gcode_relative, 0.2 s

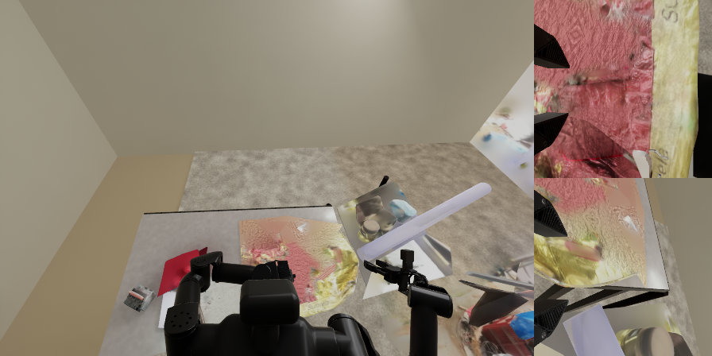R 397 -499 171, 67 37 -64, 20 -92 -33, 71. L 322 -70 86, 22 -1 -98, -21 98 -6, 51. Camera -97 -16 1268, 69 3 -72, 3 -100 -1

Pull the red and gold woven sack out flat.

T1 G91 G1 X0.0 Y0.0 Z0.0 A0.0 B0.0 C0.0 S70.0
T2 G91 G1 X1.4 Y10.0 Z-1.6 A-0.1 B0.1 C-0.9 S49.6
